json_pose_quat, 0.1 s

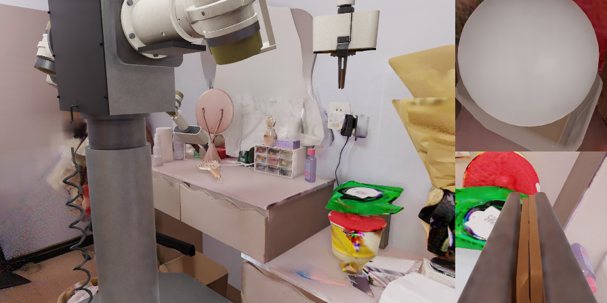R 435 -380 345, 9 2 -100, -34 94 -1, 0. L 618 365 48, 72 14 -68, 20 -98 0, 54. Camera -362 -719 322, 72 67 -19, 68 -73 0
{"right": {"position": [0.435, -0.380, 0.345], "rotation": [0.046, -0.170, 0.984, 0.003], "gripper": 0.000}, "left": {"position": [0.618, 0.365, 0.048], "rotation": [0.039, -0.911, -0.092, -0.400], "gripper": 0.054}}

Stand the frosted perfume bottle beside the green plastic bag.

{"left": {"position": [0.611, 0.363, 0.057], "rotation": [0.038, -0.911, -0.092, -0.399], "gripper": 0.012}}
